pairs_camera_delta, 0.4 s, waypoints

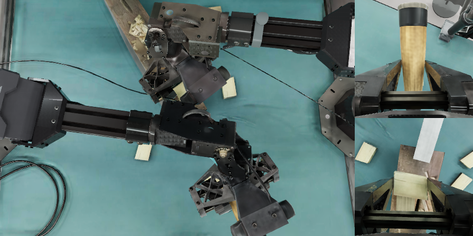R 18 -61 668, 21 44 87, -79 60 -11, 47. L 117 163 599, 24 64 73, -91 41 -7, 32. Camera 797, 1 -19 -98

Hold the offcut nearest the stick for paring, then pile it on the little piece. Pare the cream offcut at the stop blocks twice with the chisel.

R: position x=-12 y=-28 z=-13 rotation rx=-0.6 ry=-1.3 rz=-0.2 grip=-45 | L: position x=+1 y=+6 z=-8 rotation rx=-0.5 ry=+1.7 rz=+0.7 grip=-32
